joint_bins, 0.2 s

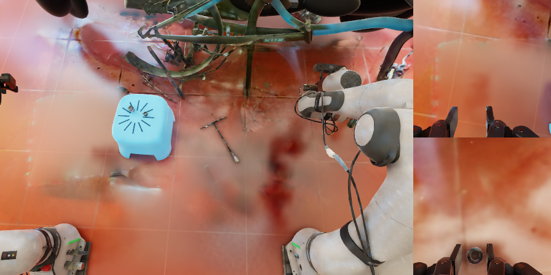R joints -8 39 0 -118 1 181 -1, 677 -569 19, 42 -6 -91, -14 -99 0, 32. L joints 3 -19 9 -136 2 129 2, 489 578 333, 21 3 -98, 14 -99 0, 36. Camera 85 -87 1034, 33 1 -94, 2 -100 -1

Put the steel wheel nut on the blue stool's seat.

128 130 128 130 128 128 128 92 128 128 128 128 128 128 128 103
